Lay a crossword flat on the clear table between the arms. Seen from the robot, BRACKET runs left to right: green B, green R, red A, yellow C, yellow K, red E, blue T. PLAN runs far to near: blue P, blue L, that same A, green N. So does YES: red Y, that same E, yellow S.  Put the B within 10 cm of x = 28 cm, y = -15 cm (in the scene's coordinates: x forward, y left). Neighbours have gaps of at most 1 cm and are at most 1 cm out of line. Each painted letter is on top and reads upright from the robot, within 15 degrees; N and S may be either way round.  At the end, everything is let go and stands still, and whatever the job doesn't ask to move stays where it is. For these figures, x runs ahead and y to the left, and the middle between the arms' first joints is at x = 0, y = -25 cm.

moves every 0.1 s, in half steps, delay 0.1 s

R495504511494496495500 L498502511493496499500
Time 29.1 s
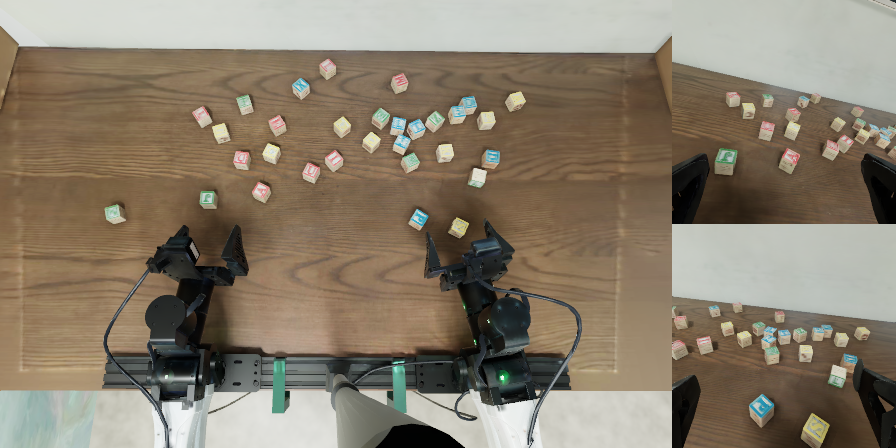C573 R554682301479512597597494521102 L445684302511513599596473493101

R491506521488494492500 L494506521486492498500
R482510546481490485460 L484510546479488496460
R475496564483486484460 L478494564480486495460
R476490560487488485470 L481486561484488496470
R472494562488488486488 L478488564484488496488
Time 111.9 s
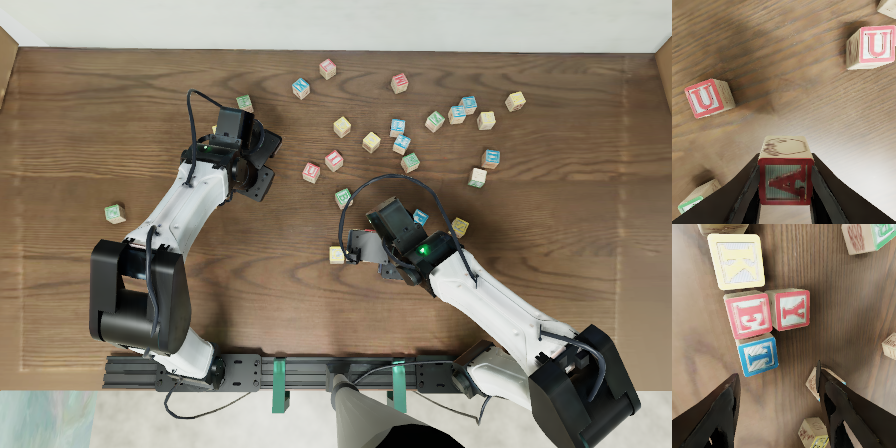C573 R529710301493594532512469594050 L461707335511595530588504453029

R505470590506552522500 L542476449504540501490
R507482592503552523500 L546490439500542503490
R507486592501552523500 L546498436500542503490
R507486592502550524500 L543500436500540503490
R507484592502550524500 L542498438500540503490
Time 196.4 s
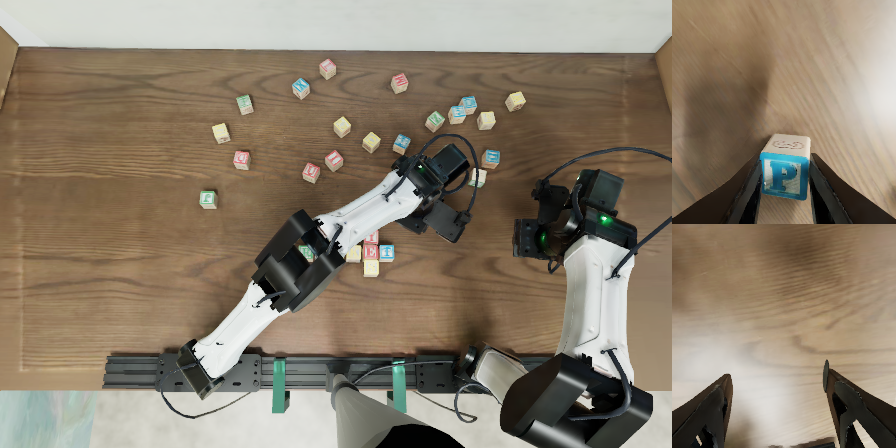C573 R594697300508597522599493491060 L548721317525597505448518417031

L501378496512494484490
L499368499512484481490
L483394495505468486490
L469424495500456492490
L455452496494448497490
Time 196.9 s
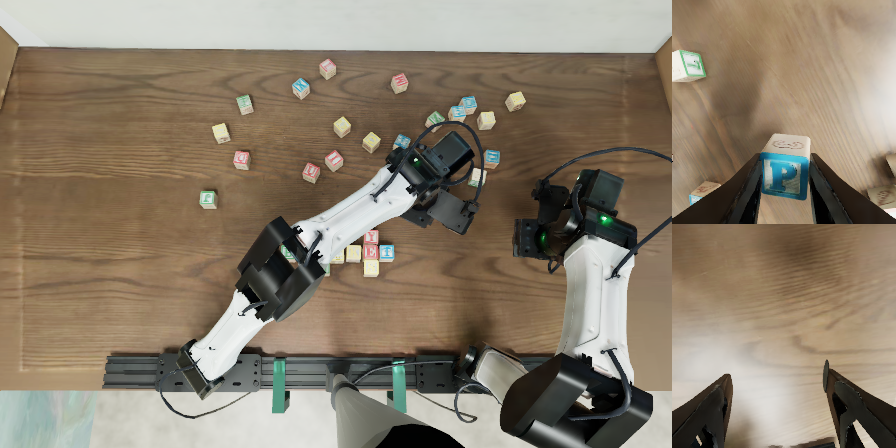C573 R594697300508597522599493491060 L548705318532594512456526414031

L448466500491444497490
L443472502491442497490
L442472503493440496490
L442470509496438496490
L440470514497438494490
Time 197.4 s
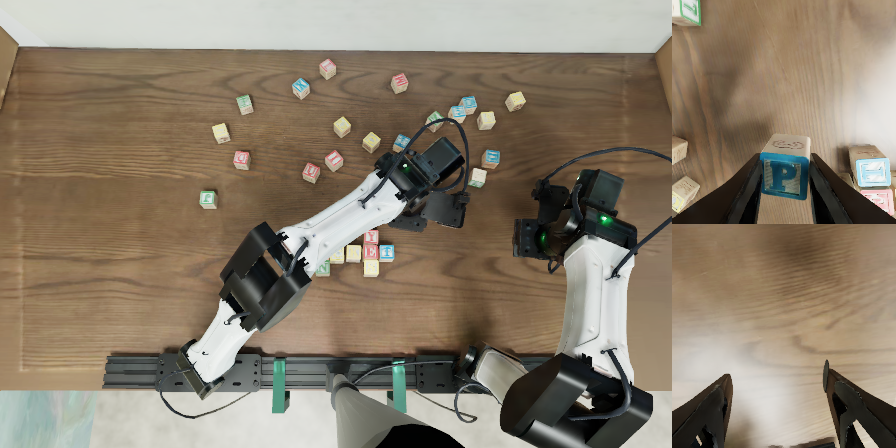C573 R594697300508597522599493491060 L541704315526596514484519403031

L438472516497436494490
L437476515497436494490
L438476513497436494490
L438478513498438496490
L438478516500438494490
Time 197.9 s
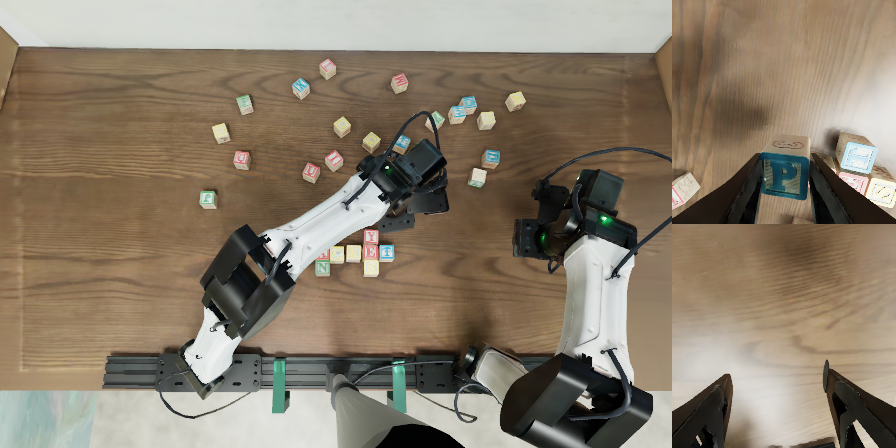C573 R594697300508597522599493491060 L531704316520597517519513403031

L437478515500436494490
L437478515501436493490
L438478513503436494490
L437480512503436494490
L437480512503436494490
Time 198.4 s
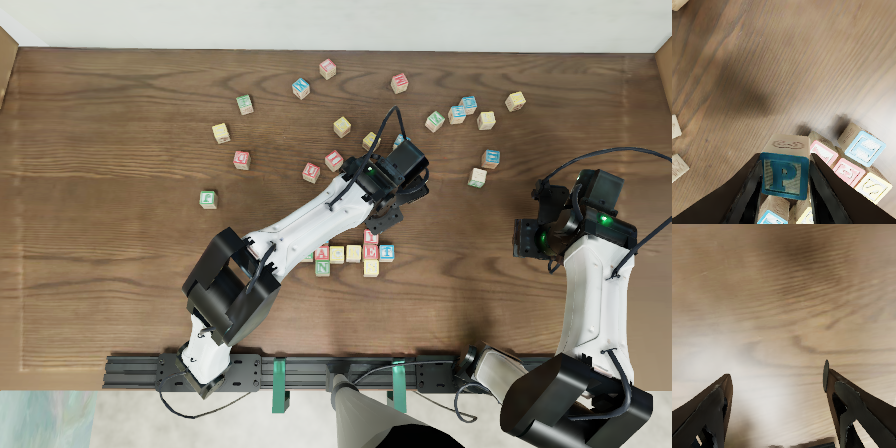C573 R594697300508597522599493491060 L522704317514597520552510415031

L435482513504436493490
L435482513505436494490
L434482512505438494490
L434484512505438494490
L434484512508436494490
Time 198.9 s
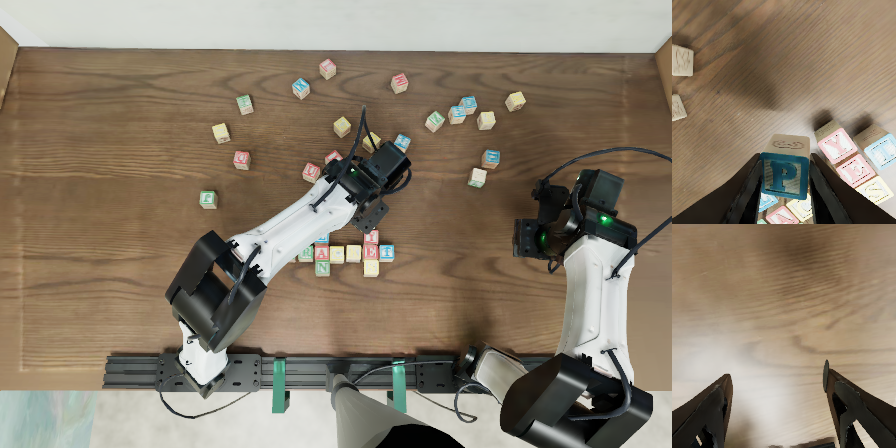C573 R594697300508597522599493491060 L512705318508597522578508438031

L435486510508436494490
L435486510508436494490
L434488512508436494490
L435492510510436495490
L439494509510438495490
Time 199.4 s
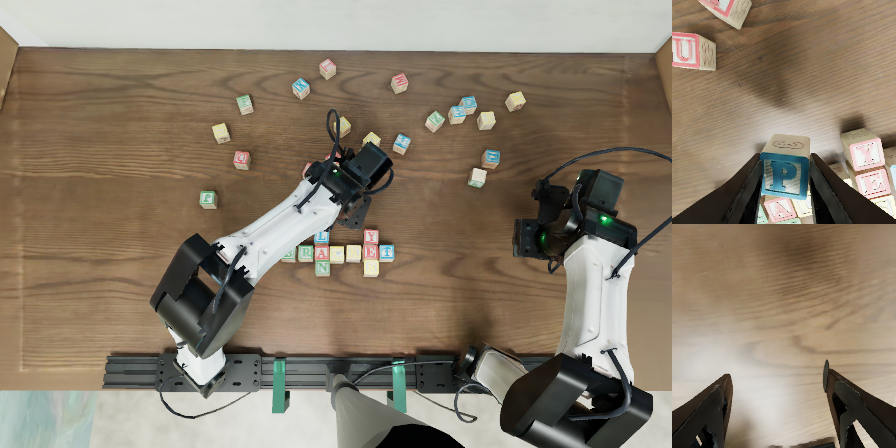C573 R594697300508597522599493491060 L503706318501597523595506470031

L454490508510454498490
L462494508510460498490
L466500507508466500490
L468502505507470501490
L470504505506478503490
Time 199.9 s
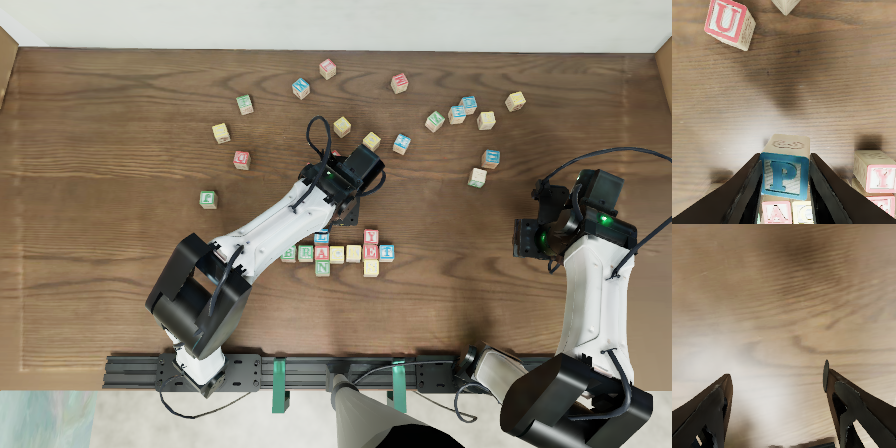C573 R594697300508597522599493491060 L498708319497597524600505494031

L475508506504484504490
L473514505502488507490
L475520504500490508490
L475524504500492508490
L475520504500494508490
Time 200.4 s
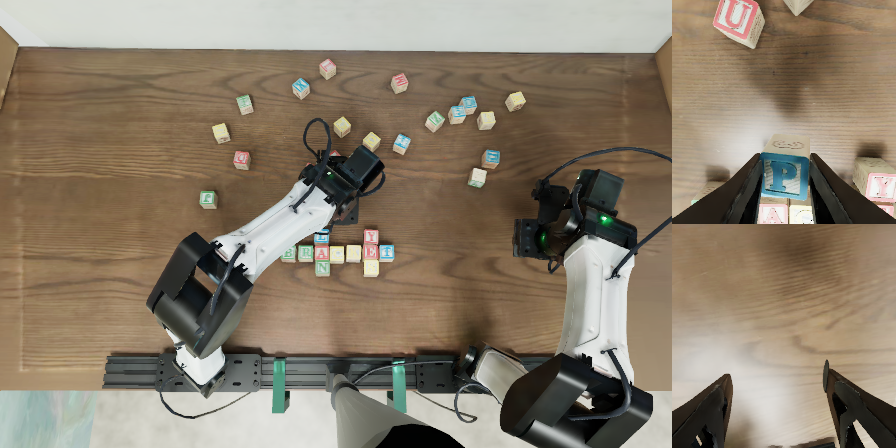C573 R594697300508597522599493491060 L498709319495597525600505499031

L475514504502494507490
L475512504502494507490
L475512504502494507490
L475512504502494507490
L475512504502494507490
L473512502502494507490
L477508501500494506490
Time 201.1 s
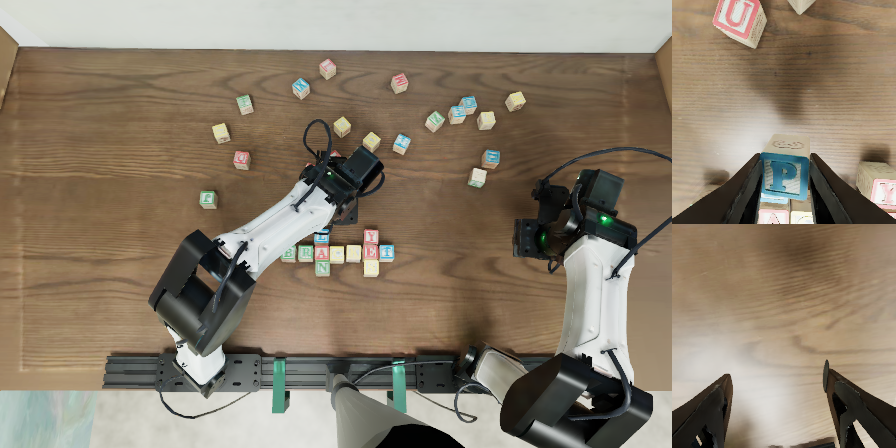C573 R594697300508597522599493491060 L497711319494597525600506500031

L487504502
L493502502
L494502500
L494502500
L494502500
L494502500
L494502500
L494502500
L494502500
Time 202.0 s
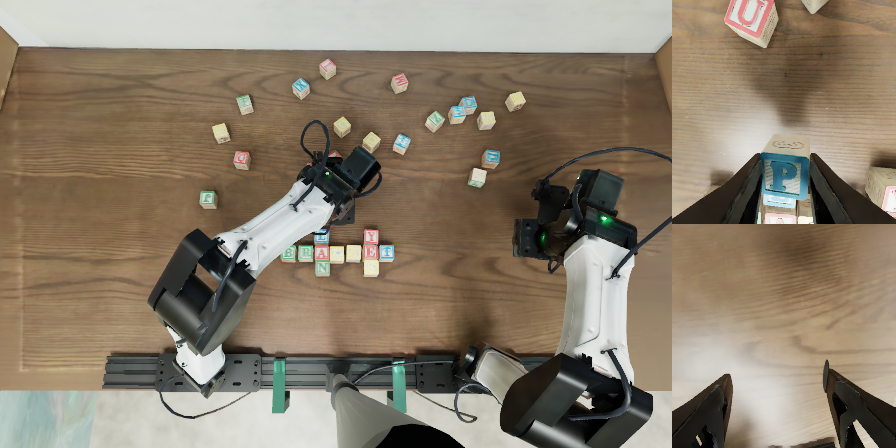C573 R594697300508597522599493491060 L495711320492597525600507502031

L496502499
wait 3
L500504492497502503490
L501506487
L501516487493502504490
L502524489493502504490
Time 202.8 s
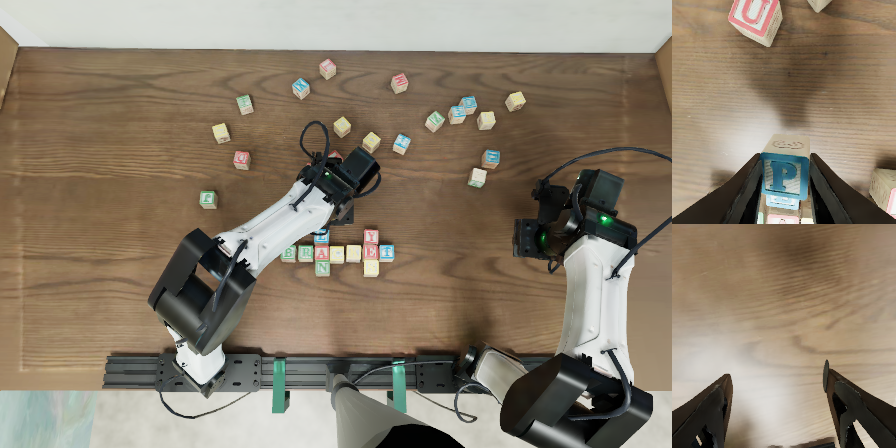C573 R594697300508597522599493491060 L495712319491597524600508502031

L504528490492502506490
L507524490493502504490
L505518491494502503490
L507510493
L508508494499502501490
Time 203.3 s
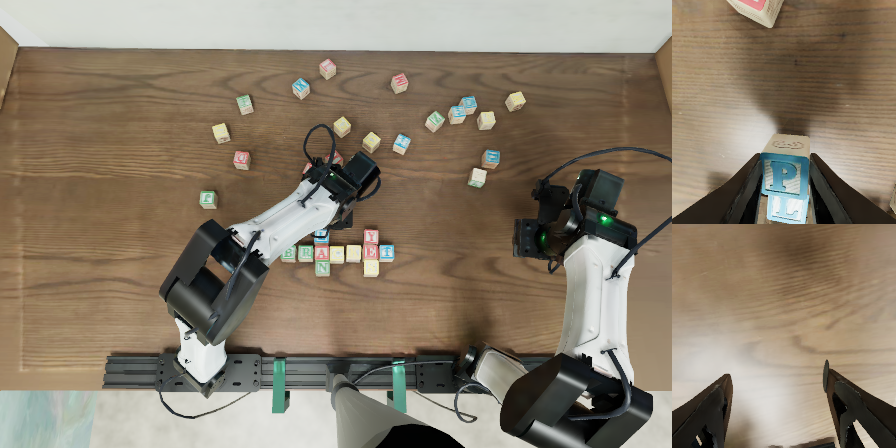C573 R594697300508597522599493491060 L494717318487597519599513502031

L508512494497504503490
L510516493
L510514493496504502490
L511506494
L513502495
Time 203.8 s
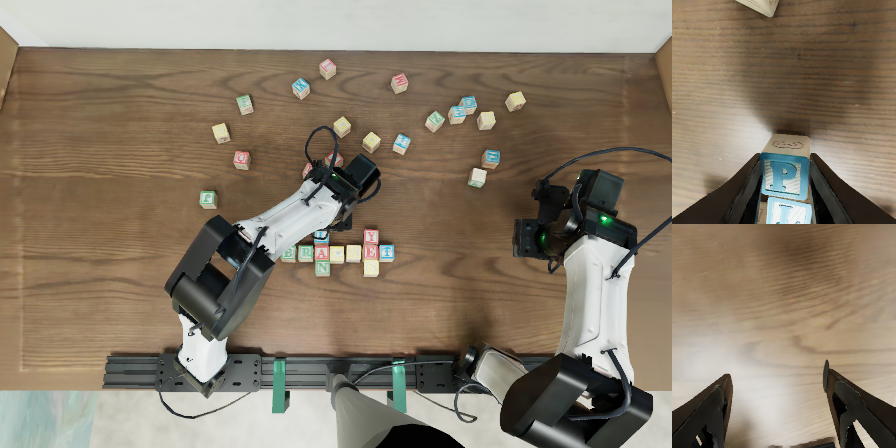C573 R594697300508597522599493491060 L493720318485597517599515502031

L514500497
L514498497
L514498497
L514496497
L514496497
L514496497
L514496497
L514496497
L511496500
L507496501
L506496503
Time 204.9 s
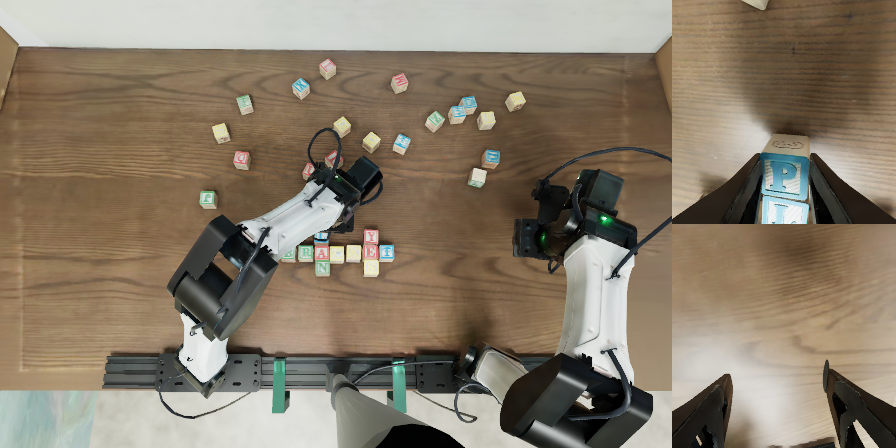C573 R594697300508597522599493491060 L494721317485597517599515501031

L506496503
L506496503
L506496503
L506496503
L506498503
L506496503
L504498501
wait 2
L501500501501500499518
L501498501501500499518
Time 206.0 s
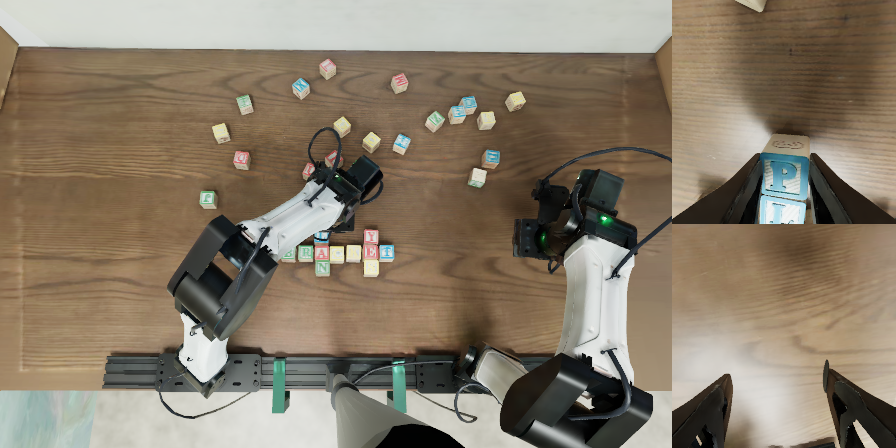C573 R594697300508597522599493491060 L494720317486597517599514501033

L501498501500500500512
hold
hold
hold
L501484501503500497500
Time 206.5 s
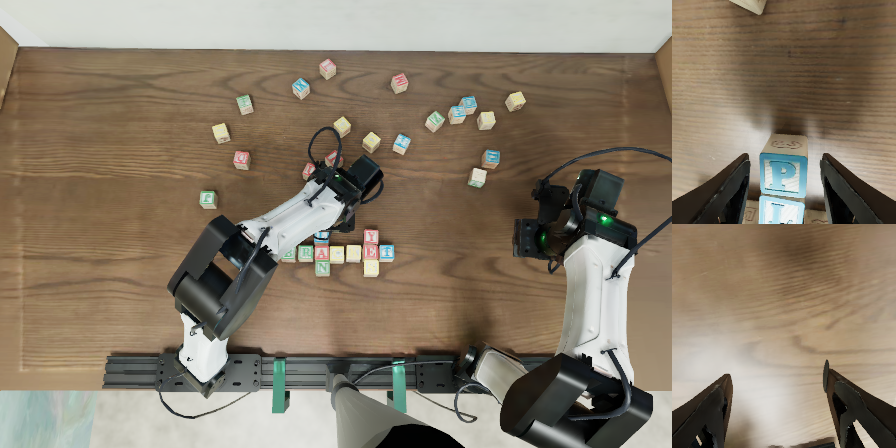C573 R594697300508597522599493491060 L495720317486597517599514501047

L503468503507500496500
L503444503512500490500
L504420504517500485500
L492408506518496484500
L476414505515490484500
L446436507508486486513
L422454509504482487513
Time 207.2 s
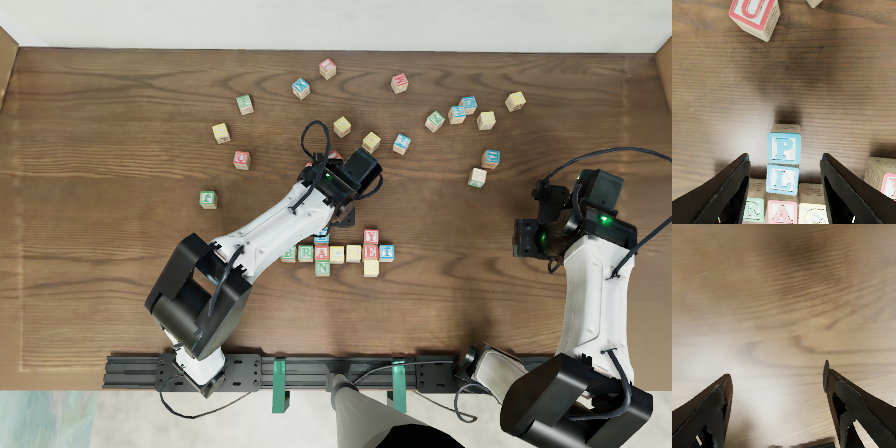C573 R594697300508597522599493491060 L495708318493597525600507502050

L415470505500480492506
L414480501498484493500
L412484500498488493500
L405484501498488493500
L405482504498488493500
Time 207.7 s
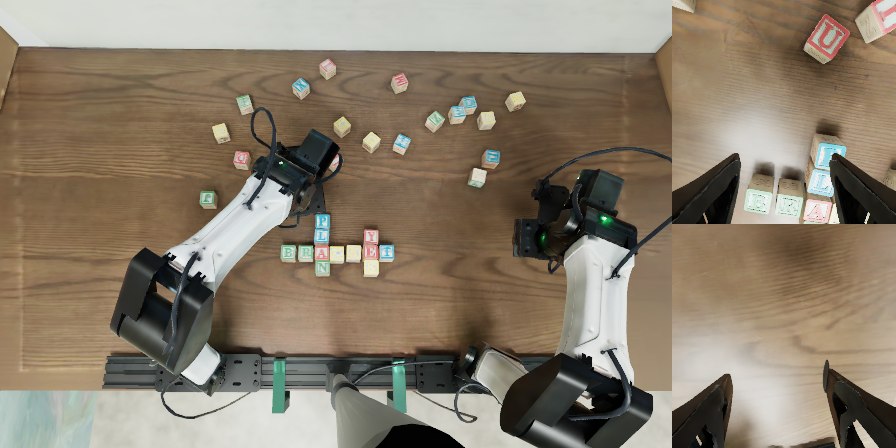C573 R594697300508597522599493491060 L479703321495597524599501517059

L407484503498490493500
L408488501498490493500
L408490498500490494500
L409488497500492494500
L412488497501492493500
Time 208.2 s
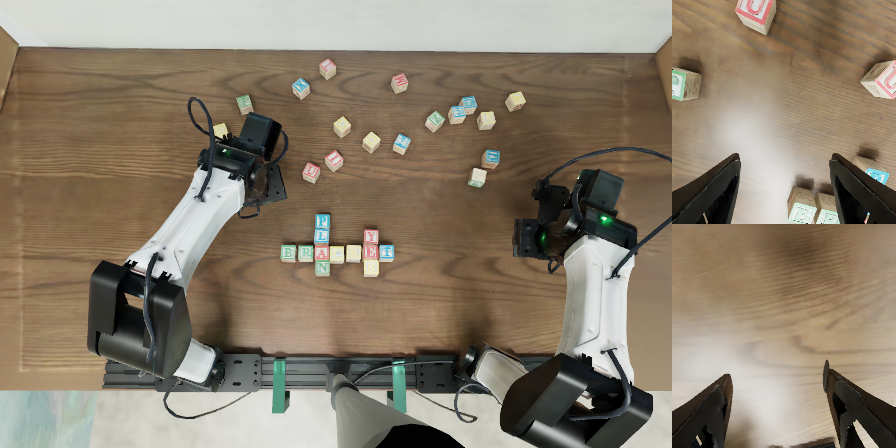C573 R594697300508597522599493491060 L461701325496597522596497528059

L440490493500496494500
L450490492500498494500
L456490491500498494500
L450488494503494494500
L455486496504494496500
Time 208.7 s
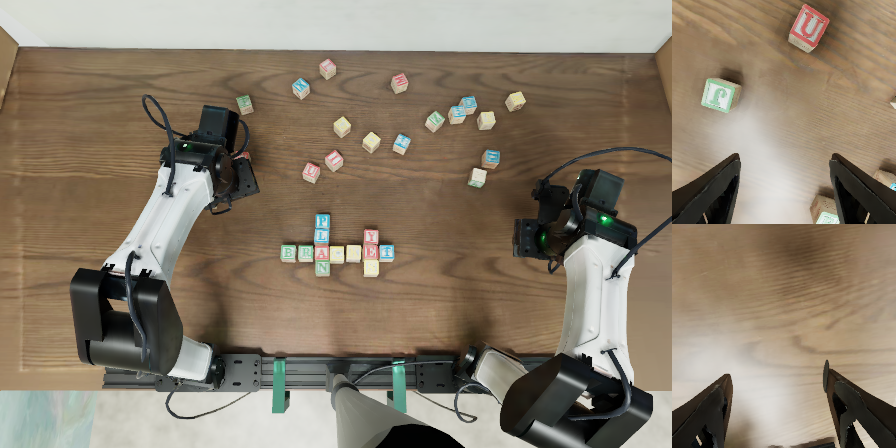C573 R594697300508597522599493491060 L449701326498598521594495534059

L465486497504496496500
L470484497
L480484495
L481482496506498497500
L479480499506496497500
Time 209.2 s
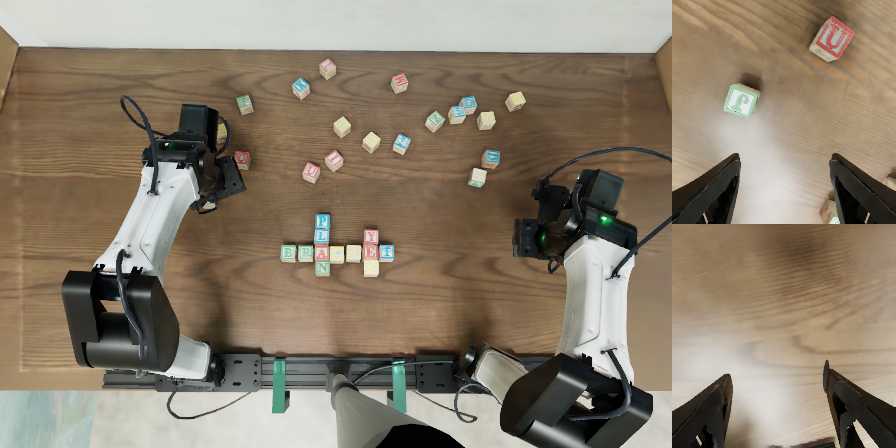C573 R594697300508597522599493491060 L444701326498598520593494537059

L474478498506494497500
L475474501507494496500
L479474502508496497500
L485474505508498497500
L489476503507500498500
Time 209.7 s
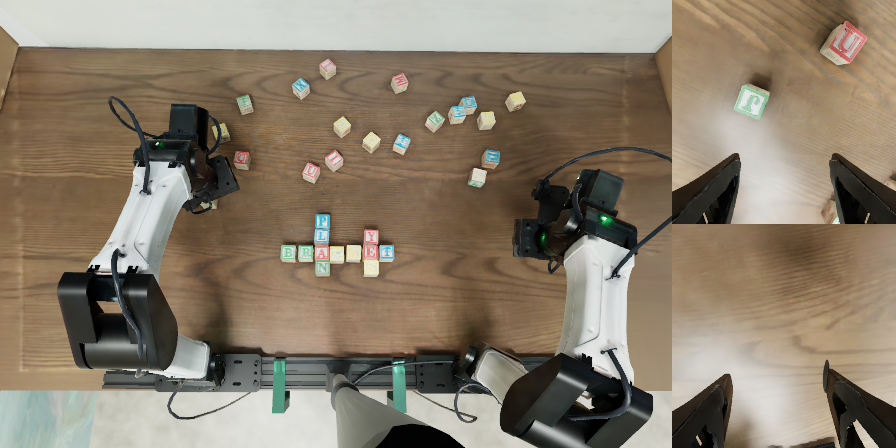C573 R594697300508597522599493491060 L441701326499598520591493540059

L492476503507500498500
L492478503508500500500
L490478502507500498500
L490480502507500498500
L490478502508500500500
L490478502508500500500
L490480502508500500500
L490480502508500500500
L490480502508500500500
L490480502508500500500
L490480502507500498500
L492482500506500500500
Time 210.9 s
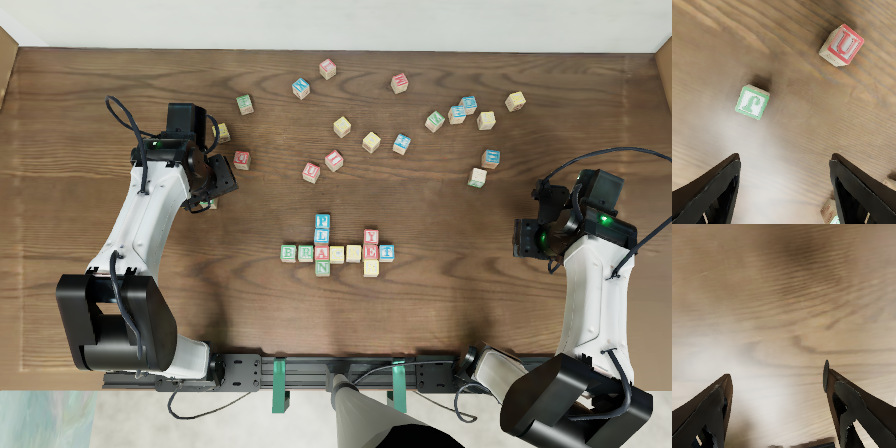C573 R594697300508597522599493491060 L441699326500598521591492540059

L496490502
L497492500
L497494500
L497492500
L497492500
L497492500
L497494500
L497494500
L497494500
L497494500
L497494500
L499496501
hold
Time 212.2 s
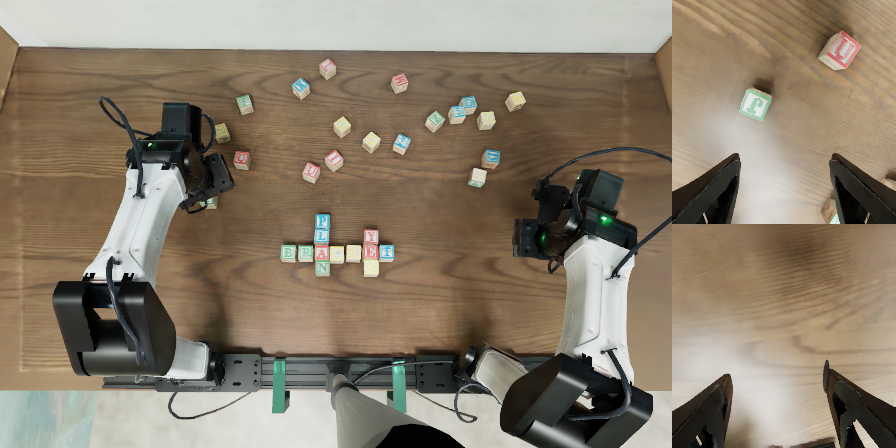C573 R594697300508597522599493491060 L440698326500597522591491540059

hold
hold
hold
hold
hold
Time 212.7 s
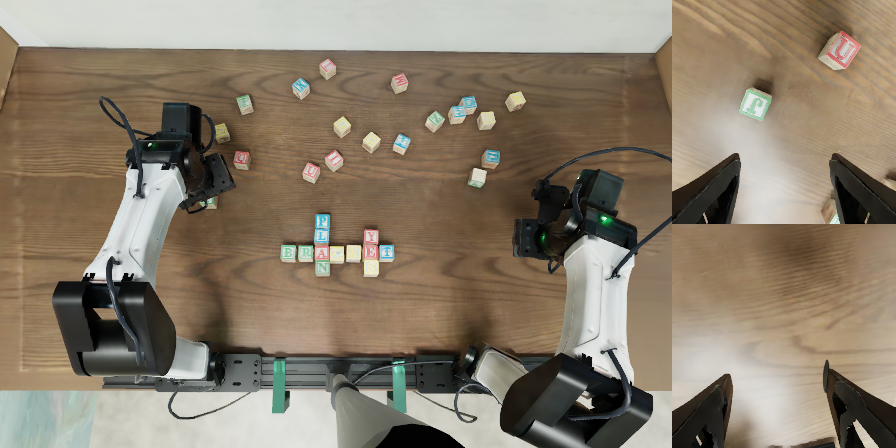C573 R594697300508597522599493491060 L440698326500597522591491540059

hold
hold
hold
hold
hold
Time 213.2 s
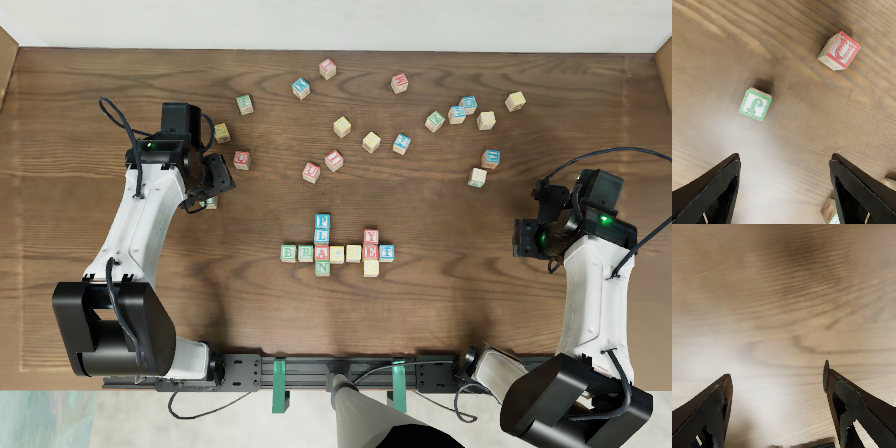C573 R594697300508597522599493491060 L440698326500597522591491540059

done
